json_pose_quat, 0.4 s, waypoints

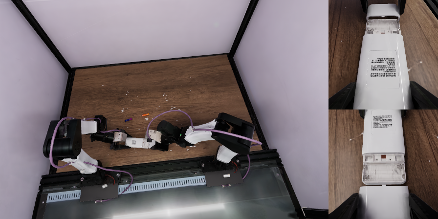R 143 26 23, 11 68 -73, 99 -17 0, 53. L 166 160 15, -13 -82 -56, -99 17 -1, 53. Camera -145 -25 921, 48 -3 -88, -11 -99 -2
{"right": {"position": [0.143, 0.026, 0.023], "rotation": [0.239, -0.709, -0.600, -0.282], "gripper": 0.053}, "left": {"position": [0.166, 0.160, 0.015], "rotation": [0.355, 0.566, -0.678, 0.307], "gripper": 0.053}}

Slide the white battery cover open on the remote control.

{"right": {"position": [0.140, 0.006, 0.021], "rotation": [0.246, -0.705, -0.600, -0.287], "gripper": 0.040}, "left": {"position": [0.163, 0.163, 0.011], "rotation": [0.352, 0.569, -0.682, 0.294], "gripper": 0.012}}
